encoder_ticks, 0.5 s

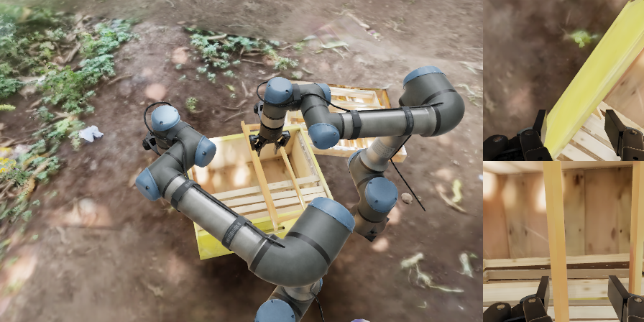R joints -38 -78 -99 -91 87 86, 371 -73 348, 8 0 -100, -58 -82 -4, 56. L joints -84 -89 -87 -89 90 4, 514 223 349, 7 0 -100, 2 -100 0, 57. Camera -124 580 1349, 42 -44 -79, -73 -69 0
1610,1163,924,1016,3033,3027,56,1092,1033,1054,1032,3071,2089,57

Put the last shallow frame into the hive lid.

1625,1149,907,1048,3034,3013,56,1092,1033,1054,1032,3071,2089,56
